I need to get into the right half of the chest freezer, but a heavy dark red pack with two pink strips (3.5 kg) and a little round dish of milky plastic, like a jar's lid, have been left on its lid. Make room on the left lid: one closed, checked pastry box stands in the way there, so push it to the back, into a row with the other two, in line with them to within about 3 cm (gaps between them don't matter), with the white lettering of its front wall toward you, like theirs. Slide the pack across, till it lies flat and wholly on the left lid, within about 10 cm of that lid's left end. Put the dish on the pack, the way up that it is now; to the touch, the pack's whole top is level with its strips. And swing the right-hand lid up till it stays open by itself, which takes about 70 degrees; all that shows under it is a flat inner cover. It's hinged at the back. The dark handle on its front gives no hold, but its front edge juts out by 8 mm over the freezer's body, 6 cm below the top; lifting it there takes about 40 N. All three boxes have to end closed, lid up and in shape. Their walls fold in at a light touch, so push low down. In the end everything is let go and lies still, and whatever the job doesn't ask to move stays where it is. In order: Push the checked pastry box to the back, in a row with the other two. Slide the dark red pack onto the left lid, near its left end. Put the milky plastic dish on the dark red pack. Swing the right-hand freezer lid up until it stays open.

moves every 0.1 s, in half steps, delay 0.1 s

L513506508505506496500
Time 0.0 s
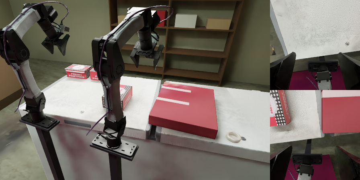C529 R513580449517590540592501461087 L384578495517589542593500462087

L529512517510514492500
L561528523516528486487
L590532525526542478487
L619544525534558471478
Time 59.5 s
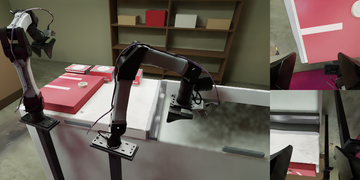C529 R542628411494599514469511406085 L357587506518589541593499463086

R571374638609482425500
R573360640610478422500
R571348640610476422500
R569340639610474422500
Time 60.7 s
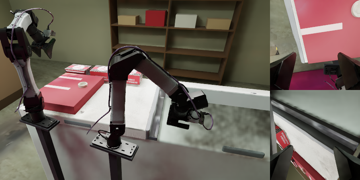C529 R548635426518572567474569432083 L357587506518589541593499463086

R510318598598458452500
R502316595595456456505
R498306590591454457505
R494300585586454456505
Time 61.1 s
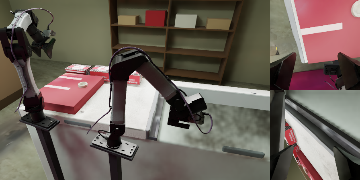C529 R550634430522560577479580443082 L357587506518589541593499463086

R493286581579452455505
R491276577577452454505
R491266575571452449505
R490252574570452445505
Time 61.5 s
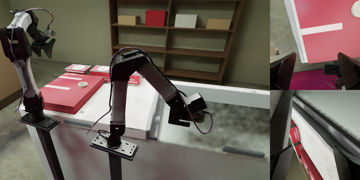C529 R550632433522554582483584449082 L357587506518589541593499463086

R488242574567452444505
R486228575566452440505
R487218577563452439505
R484214576560454441505
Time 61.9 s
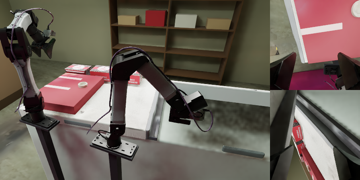C529 R551629435521550584485586452081 L357587506518589541593499463086

R484214574555458440505
R481216573553460441505
R478222569551462441506
R477226568548464443506
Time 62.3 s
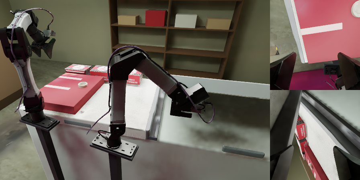C529 R552622439518549585487587453081 L357587506518589541593499463086

R475228568546466445505
R474230569547466447506
R474234571546466450506
R472240571546468452506
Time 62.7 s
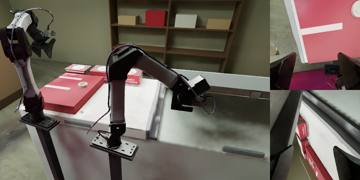C529 R552616442517552584486585450081 L357587506518589541593499463086

R473246573545468454506
R473254573544468457506
R472258576543468461506
R471262580544468463506
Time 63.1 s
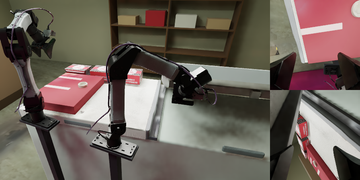C529 R552610444515557581485582445081 L357587506518589541593499463086

R469268581545468467506
R468274582546466469506
R464276585548466472506
R463278587548466474506
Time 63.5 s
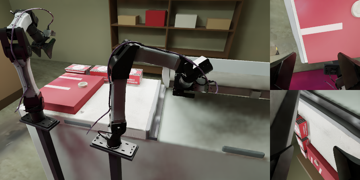C529 R553603447513563576483577439081 L357587506518589541593499463086

R460282591549466476506
R456284592550468478506
R453288593551468482506
R449292597552468484506
